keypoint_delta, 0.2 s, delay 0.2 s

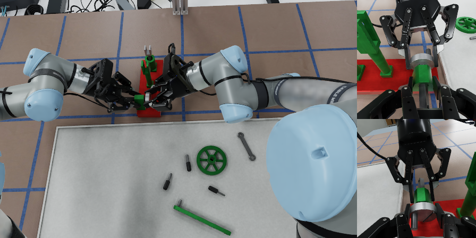R -124 723 394, -83 55 -6, 3 15 99, 47. L -161 732 395, 74 67 -2, -2 0 -100, 38. Camera 792, -3 91 41, 100 4 0

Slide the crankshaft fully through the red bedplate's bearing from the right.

R496500501501506540498494460 L500500500501500537499500463
